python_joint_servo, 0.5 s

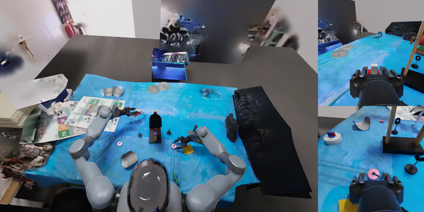R joints 2 40 -55 68 34 11 -67, 469 -166 15, -14 69 -71, 98 19 -1, 57. L joints -6 -46 45 -49 -59 4 49, 730 202 152, 52 -74 -43, -82 -57 0, 42. Camera -56 -20 1242, 62 1 -79, 6 -100 3
right.servo_j([0.035, 0.707, -0.959, 1.180, 0.598, 0.196, -1.177])
right.gripper.move(0.057)
left.servo_j([-0.110, -0.805, 0.777, -0.860, -1.032, 0.066, 0.850])
left.gripper.move(0.042)

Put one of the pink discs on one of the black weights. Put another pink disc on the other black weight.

right.servo_j([0.060, 0.642, -0.947, 1.211, 0.626, 0.175, -1.202])
right.gripper.move(0.058)
left.servo_j([-0.108, -0.740, 0.771, -0.916, -1.040, 0.075, 0.859])
left.gripper.move(0.044)
